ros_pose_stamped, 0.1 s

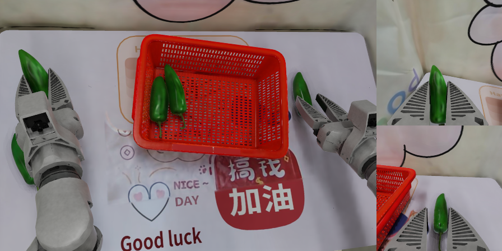R 526 -351 61, 77 0 -64, 0 -100 -1, 48. L 608 255 147, 86 16 -48, 19 -98 1, 39. Camera 328 129 799, 23 -21 -95, -17 -97 18
right_pose: {position: {x: 0.5258, y: -0.3512, z: 0.0606}, orientation: {x: -0.906, y: 0.003, z: -0.424, w: 0.002}}
right_gripper: {position: 0.0479}
left_pose: {position: {x: 0.6083, y: 0.2548, z: 0.1466}, orientation: {x: -0.856, y: -0.083, z: -0.509, w: 0.046}}
left_gripper: {position: 0.0394}

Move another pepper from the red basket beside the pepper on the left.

right_pose: {position: {x: 0.5258, y: -0.3513, z: 0.0606}, orientation: {x: -0.906, y: 0.003, z: -0.424, w: 0.002}}
right_gripper: {position: 0.0493}
left_pose: {position: {x: 0.6191, y: 0.2993, z: 0.1120}, orientation: {x: -0.877, y: -0.099, z: -0.468, w: 0.050}}
left_gripper: {position: 0.0364}
